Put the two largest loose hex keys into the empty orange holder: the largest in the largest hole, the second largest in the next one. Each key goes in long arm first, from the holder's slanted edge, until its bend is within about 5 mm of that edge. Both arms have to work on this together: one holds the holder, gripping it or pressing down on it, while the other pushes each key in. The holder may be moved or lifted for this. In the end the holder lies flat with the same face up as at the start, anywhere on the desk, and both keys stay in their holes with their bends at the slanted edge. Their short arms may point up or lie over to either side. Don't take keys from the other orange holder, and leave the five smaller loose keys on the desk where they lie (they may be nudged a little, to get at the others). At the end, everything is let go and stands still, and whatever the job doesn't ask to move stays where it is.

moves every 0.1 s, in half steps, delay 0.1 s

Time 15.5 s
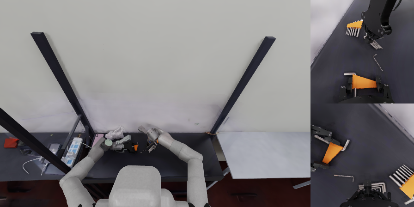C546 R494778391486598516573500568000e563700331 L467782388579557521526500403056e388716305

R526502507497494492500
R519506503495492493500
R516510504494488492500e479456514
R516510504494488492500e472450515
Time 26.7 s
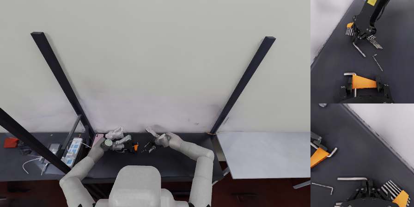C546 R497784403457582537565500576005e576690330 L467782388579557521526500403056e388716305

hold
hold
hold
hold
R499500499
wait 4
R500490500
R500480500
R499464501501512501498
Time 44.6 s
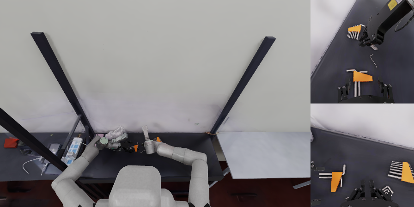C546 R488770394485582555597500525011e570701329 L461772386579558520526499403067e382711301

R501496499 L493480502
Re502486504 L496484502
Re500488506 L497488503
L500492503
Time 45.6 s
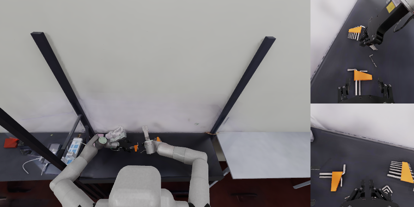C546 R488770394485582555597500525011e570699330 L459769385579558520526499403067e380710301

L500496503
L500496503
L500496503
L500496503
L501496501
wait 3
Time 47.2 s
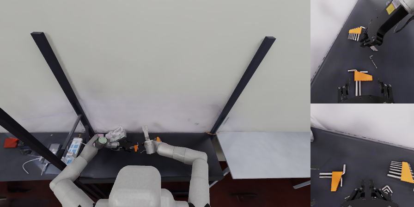C546 R488770394485582555597500525011e570699330 L460769386579558521526500403067e380710301

hold
hold
hold
hold
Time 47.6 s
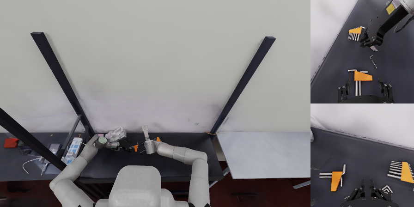C546 R488770394485582555597500525011e570699330 L460769386579558521526500403067e380710301

done
